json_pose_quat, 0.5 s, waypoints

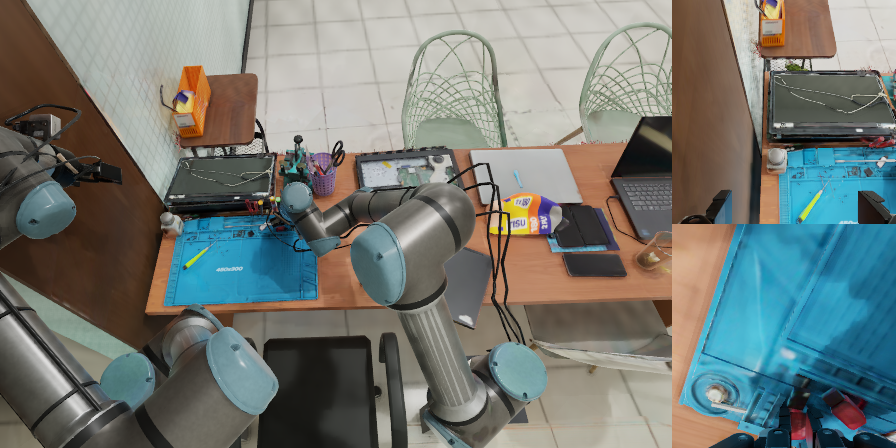R 519 108 21, 38 18 -91, -43 90 0, 14. L 376 463 419, 47 -2 -88, 0 -100 2, 87. Camera -165 -41 1070, 53 0 -85, -3 -100 -2
{"right": {"position": [0.519, 0.108, 0.021], "rotation": [0.209, -0.216, 0.953, 0.048], "gripper": 0.014}, "left": {"position": [0.376, 0.463, 0.419], "rotation": [0.011, 0.970, 0.000, 0.242], "gripper": 0.087}}

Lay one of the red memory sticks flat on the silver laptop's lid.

{"right": {"position": [0.510, 0.105, 0.056], "gripper": 0.000}, "left": {"gripper": 0.088}}
